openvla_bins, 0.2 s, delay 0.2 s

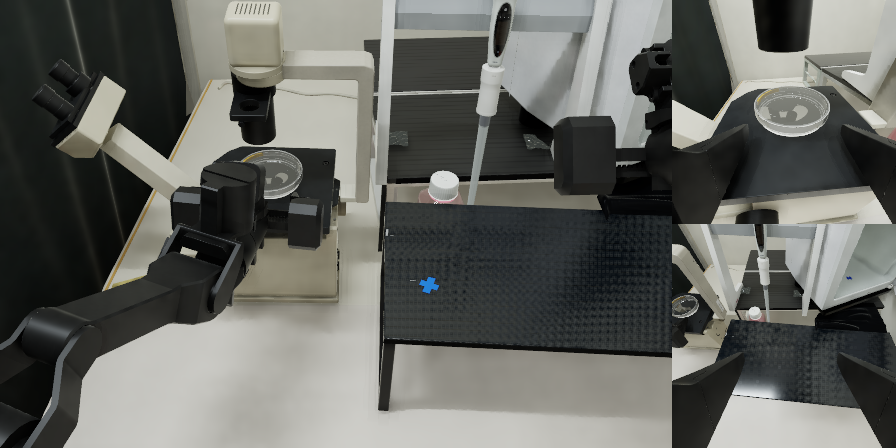R 269 -57 601, -1 -4 100, 100 -3 1, 86. L -101 -37 885, 13 -44 89, 99 10 -9, 86. Camera 769, 0 -72 -69

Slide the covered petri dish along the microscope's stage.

128 128 128 128 128 128 255 128 128 131 128 128 128 255
